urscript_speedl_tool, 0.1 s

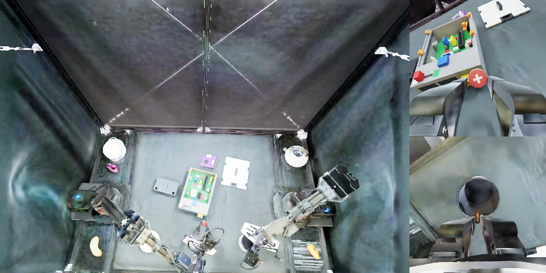R 242 1103 64, 0 100 0, -86 0 52, 6. L 18 1168 119, 21 44 88, 87 32 -37, 23. Camera 1251, 2 89 45, 100 -2 0

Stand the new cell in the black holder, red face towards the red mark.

speedl(in_tool([-0.007, -0.001, -0.001, 0.00, 0.00, 0.00]), a=5) # right
rq_move(255) # right
speedl(in_tool([0.008, -0.024, -0.010, 0.33, 0.21, -0.24]), a=5) # left
rq_move(219) # left
